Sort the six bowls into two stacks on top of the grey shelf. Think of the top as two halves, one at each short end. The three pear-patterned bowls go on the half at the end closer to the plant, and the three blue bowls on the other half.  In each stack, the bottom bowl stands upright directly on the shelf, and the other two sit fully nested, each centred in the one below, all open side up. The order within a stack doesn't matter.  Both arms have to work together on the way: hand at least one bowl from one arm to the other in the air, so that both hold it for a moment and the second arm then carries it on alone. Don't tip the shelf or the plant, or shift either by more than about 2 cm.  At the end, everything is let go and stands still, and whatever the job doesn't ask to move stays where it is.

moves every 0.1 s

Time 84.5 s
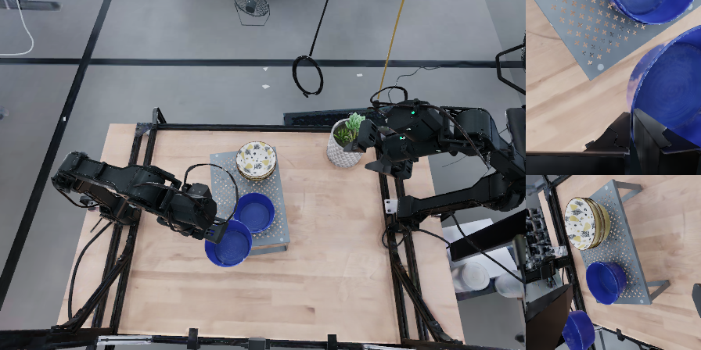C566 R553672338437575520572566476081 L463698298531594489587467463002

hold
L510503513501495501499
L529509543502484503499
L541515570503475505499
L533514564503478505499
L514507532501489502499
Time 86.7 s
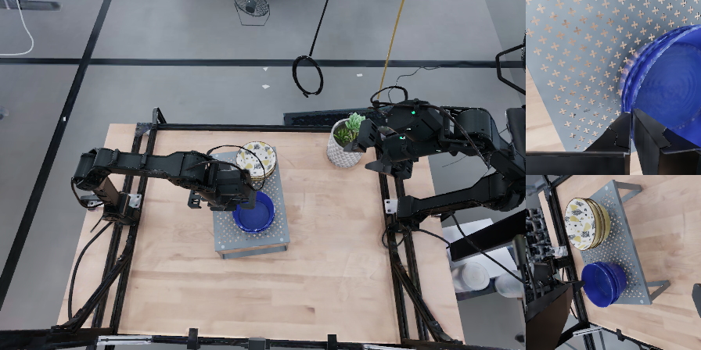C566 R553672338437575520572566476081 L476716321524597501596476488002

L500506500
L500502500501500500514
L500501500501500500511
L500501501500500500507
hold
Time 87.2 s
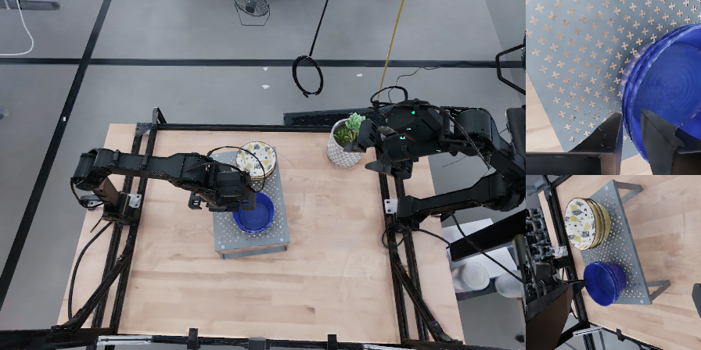C566 R553672338438575520572566476081 L476717321525597501596476488012

hold
hold
L495492499500500500518
L489484499500500500518
L479475500500500497511
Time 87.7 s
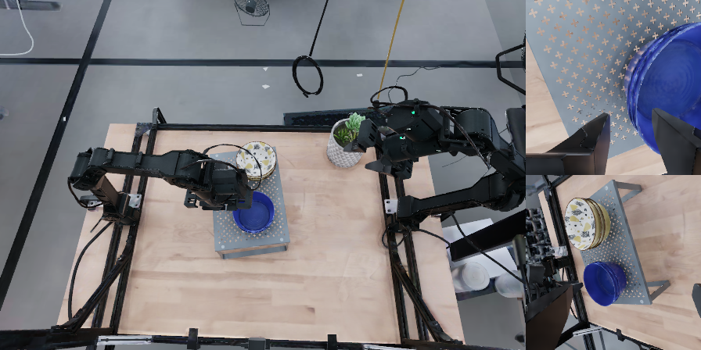C566 R553672338438575520572566476081 L473712321525597501596475488029

L470469501500501496500
L465469501500501495540
L464471501500501495540
L463473500500501495539
L462473500500501495520
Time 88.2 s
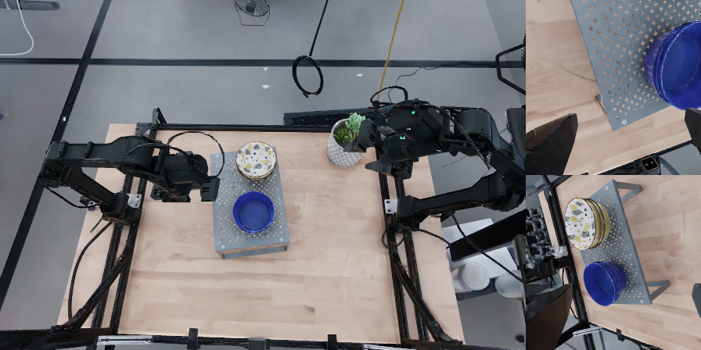C566 R553672338438575520572566476081 L456697322534594500593467486076

L466476500500502495508
L472481500500501496500
L485490500
L495497500
hold
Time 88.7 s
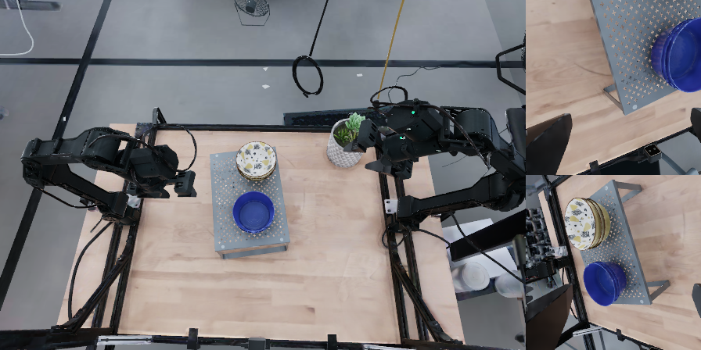C566 R553672338438575520572566476081 L447690322538593499591463485080

hold
hold
hold
hold
hold
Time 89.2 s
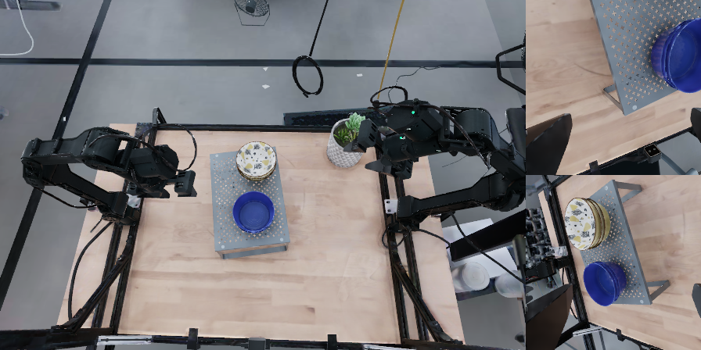C566 R553672338438575520572566476081 L447691322538593499592463485080

hold
hold
hold
hold
hold
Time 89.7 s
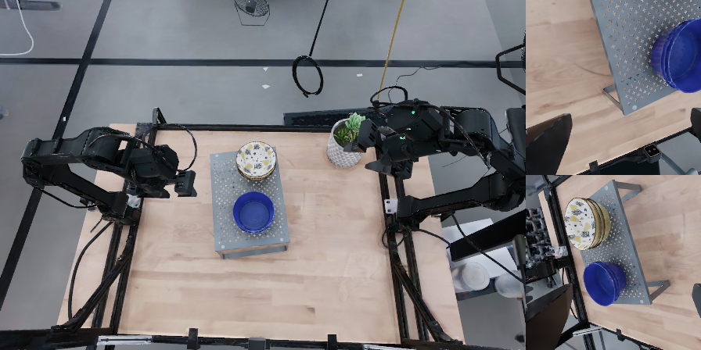C566 R553672338438575520572566476081 L447690322538593499592463485080

done
